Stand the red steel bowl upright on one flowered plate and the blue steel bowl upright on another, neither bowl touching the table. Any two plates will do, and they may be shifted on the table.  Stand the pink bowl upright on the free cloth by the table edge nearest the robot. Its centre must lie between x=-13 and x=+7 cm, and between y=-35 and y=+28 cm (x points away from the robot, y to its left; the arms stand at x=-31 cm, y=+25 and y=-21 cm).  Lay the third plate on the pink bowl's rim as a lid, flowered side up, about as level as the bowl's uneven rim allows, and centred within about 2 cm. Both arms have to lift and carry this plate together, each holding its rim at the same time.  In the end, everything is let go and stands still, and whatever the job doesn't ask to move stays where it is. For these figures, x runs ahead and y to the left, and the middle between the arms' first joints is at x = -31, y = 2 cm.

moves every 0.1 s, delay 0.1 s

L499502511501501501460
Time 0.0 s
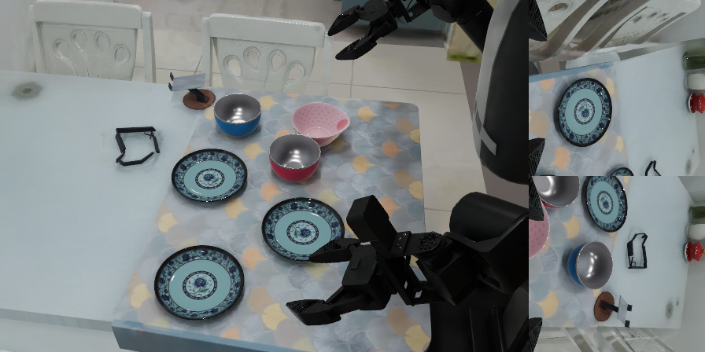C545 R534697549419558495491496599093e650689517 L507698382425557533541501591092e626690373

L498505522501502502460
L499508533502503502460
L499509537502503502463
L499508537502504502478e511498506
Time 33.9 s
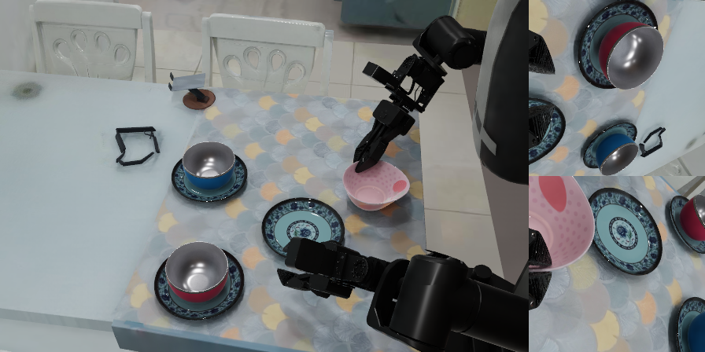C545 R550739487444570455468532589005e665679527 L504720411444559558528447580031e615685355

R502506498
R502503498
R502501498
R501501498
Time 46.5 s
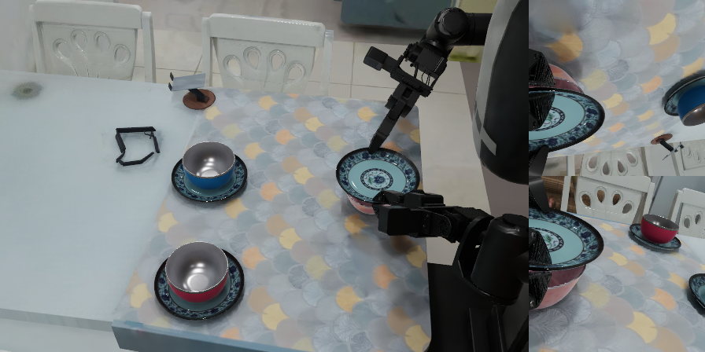C545 R558729491447550431502582558005e667672538 L554728453456554571507423563004e649674361

R500508501 L501507501e495500493
R500507501 L501507501
R500507501 L500507501
R500507501 L500506501
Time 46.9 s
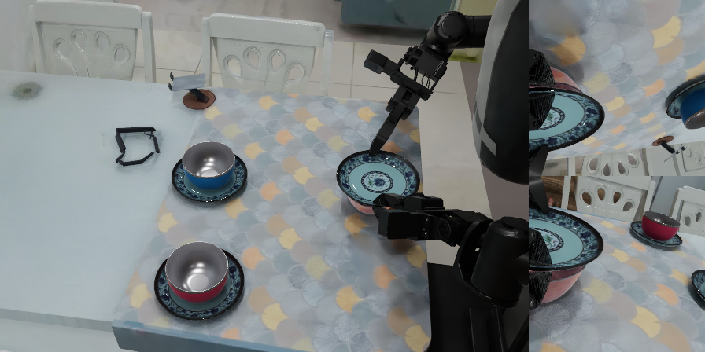C545 R558731491447549431502582557005e667672538 L554730453456554572507422563004e648673359

R500505501 L500504501
R500502501 L500502501
hold
hold
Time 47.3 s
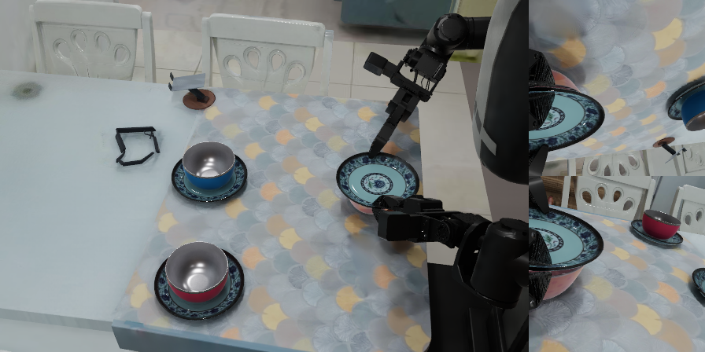C545 R558732491447549431502582557005e667672538 L554731453456554572507422563004e648674360

R500501500500500500519 L500501501500501500519
R500501500500500499519 L500501501500501500519
R500501500500500499516 L500501500500500500516
R500501500500500500507 L501502499499500500507
L501502499
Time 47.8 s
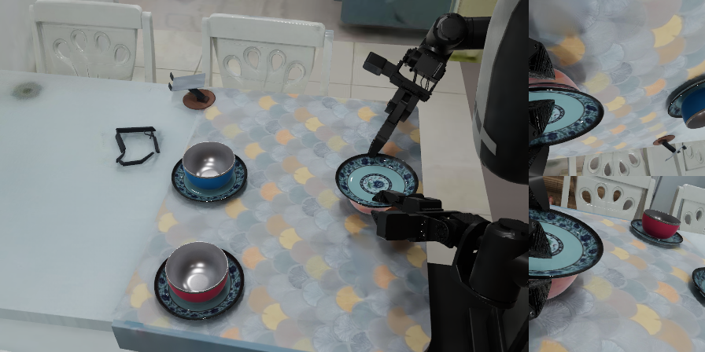C545 R558732491447550431502582557021e667672538 L554731454456553572508422562020e648674359

hold
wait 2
R501498505500500500508 L500498495500500500508
R500495509500500500508 L499495491500500500508
R499491517500500500507 L497491484500500500506
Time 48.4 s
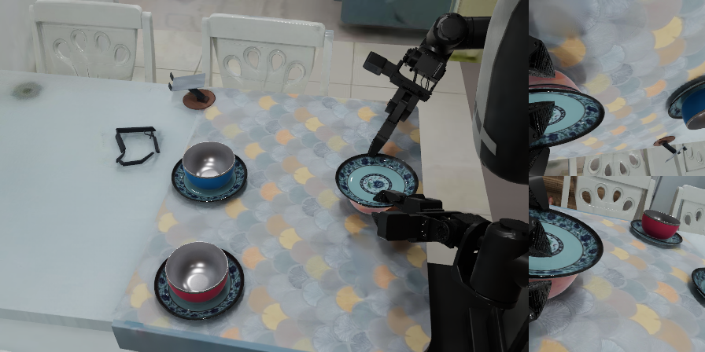C545 R558732492447549431502582557026e667672539 L554730453456554572507422562025e648673359

R499489521 L496489480
R497484526501501500516 L494484476499500500516
R496480526501500500516 L492480474499500500516
R494480524501500500512 L490480477499500501512
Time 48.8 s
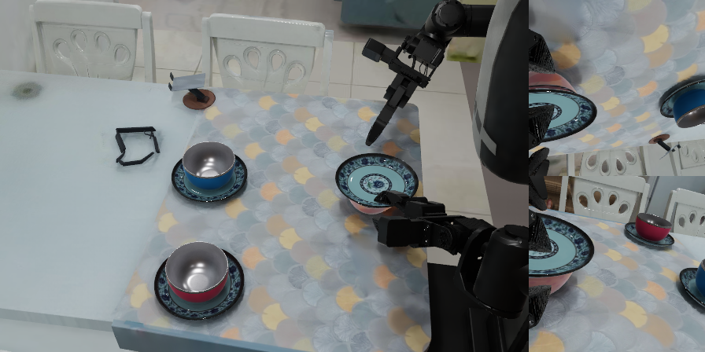C545 R557725501447549431502582557041e666669543 L552723445457553573507422562039e647670353

R493481521501500500505 L491482481499500501505
R495485516 L493485487
R495489512 L494489489
R498495506 L497495494
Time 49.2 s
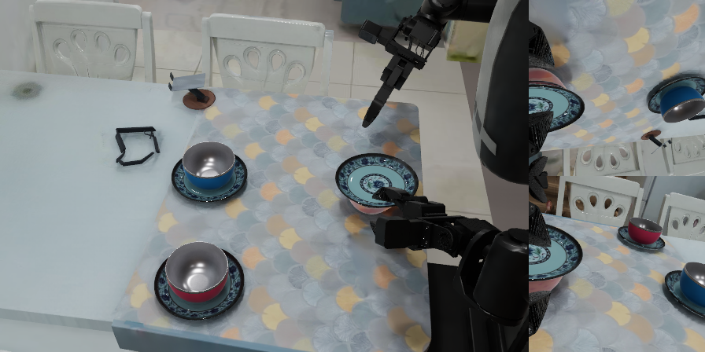C545 R555719507447549431502582557045e664668548 L549717439456553572507422562044e646667349

R499498503 L499499497
hold
hold
hold
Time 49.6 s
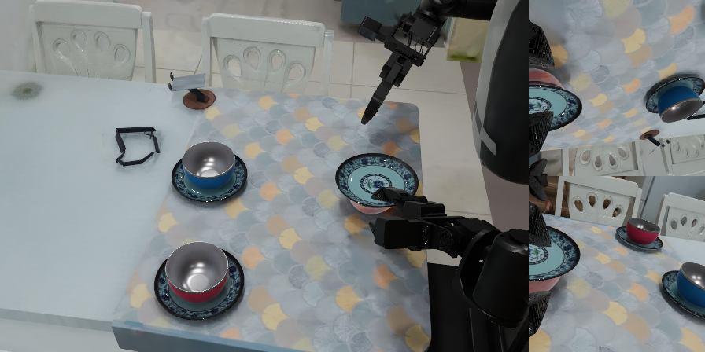C545 R555718508447549431502582557045e664667548 L549717438456554572507422562044e645667348

hold
hold
hold
hold
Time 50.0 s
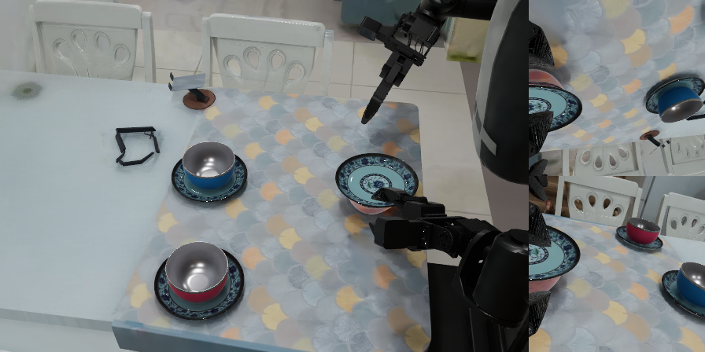C545 R555718508447550431502582557045e664667548 L549717438456554572507422562044e645667348

hold
hold
hold
hold
